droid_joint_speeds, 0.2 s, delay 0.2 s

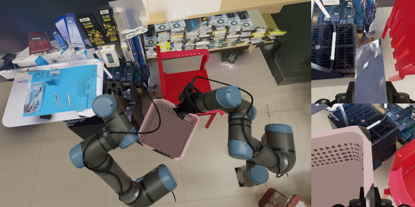R joints -17 -97 -37 -99 84 19, 318 111 730, 30 55 -78, 80 -58 -10, 12. L joints -64 -81 -37 -127 77 27, 375 354 745, 47 -3 -88, -6 -100 0, 47. Camera -21 171 1516, 43 4 -90, -10 -99 -9

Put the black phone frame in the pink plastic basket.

[-0.18, -0.48, 0.22, 0.27, 0.11, -0.14, 1.00, 0.00, 0.00, 0.00, 0.00, 0.00, 0.00, 0.92]
